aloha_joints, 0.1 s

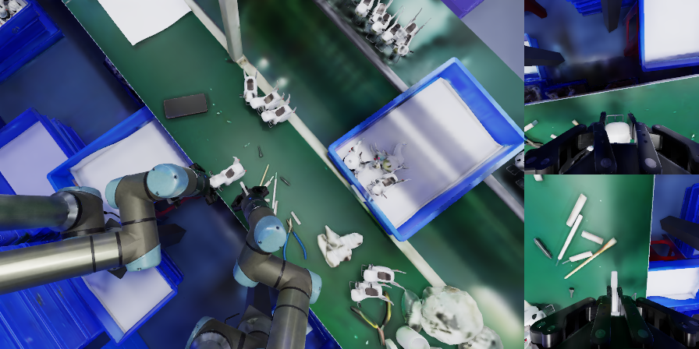R joints 97 -87 136 -158 -67 -48, 422 -10 101, 25 43 -87, -86 50 0, 9. L joints 42 -99 131 -132 -88 -17, 380 96 136, 15 -9 -99, 51 86 0, 36. Camera 376 -88 1014, 13 6 -99, 51 -86 1
[0.730, -1.733, 2.281, -2.298, -1.527, -0.299, 0.41, 1.697, -1.526, 2.366, -2.761, -1.167, -0.831, 0.11]

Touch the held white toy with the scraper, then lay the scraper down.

[0.730, -1.733, 2.281, -2.298, -1.527, -0.299, 0.00, 1.702, -1.519, 2.359, -2.765, -1.170, -0.826, 0.00]
